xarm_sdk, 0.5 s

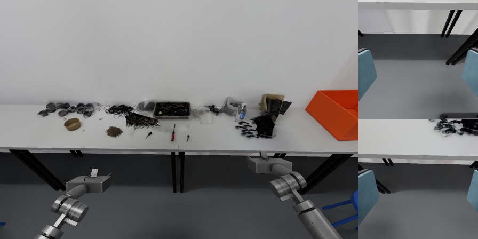R 539 -402 172, 75 -2 -67, 0 -100 2, 82. L 482 396 111, 73 0 -69, 0 -100 0, 82. Base. Camera 72 1 854, 75 0 -66, 0 -100 0
right.set_servo_cartesian([539.1, -401.6, 172.4, 178.1, -48.2, 1.3])
right.set_gripper_position(850)
left.set_servo_cartesian([481.5, 395.9, 110.9, -179.7, -46.7, -0.2])
left.set_gripper_position(850)
base.move(0.0, 0.0, 0.0)

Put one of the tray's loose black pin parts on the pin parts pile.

right.set_servo_cartesian([539.1, -401.4, 172.4, 178.0, -48.1, 1.4])
left.set_servo_cartesian([481.5, 395.9, 110.9, -179.7, -46.8, -0.3])
base.move(23.3, 4.8, 2.2)
